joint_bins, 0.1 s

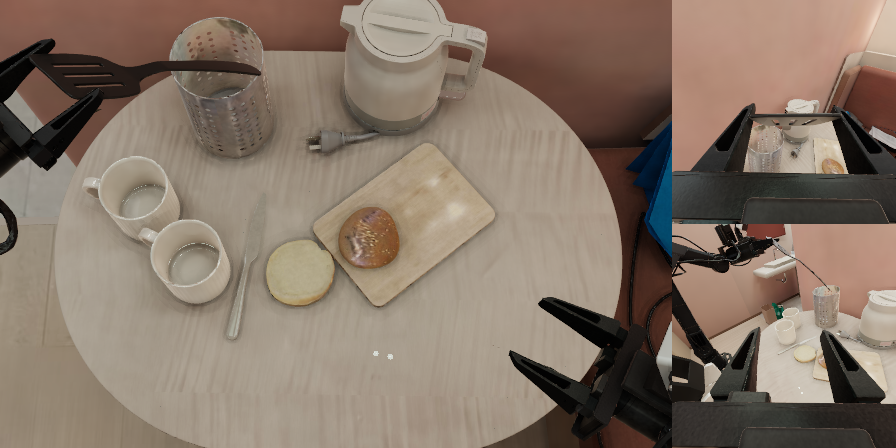R joints 4 58 -28 -33 54 14, 210 -171 345, 53 85 -1, 82 -52 -23, 57. L joints 8 96 -69 -36 -53 -10, 432 258 406, 72 -69 7, -69 -72 9, 74. Camera 73 9 1004, 34 0 -94, 1 -100 0

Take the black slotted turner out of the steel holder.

130 128 128 123 131 135 140 126 122 130 130 124 121 86
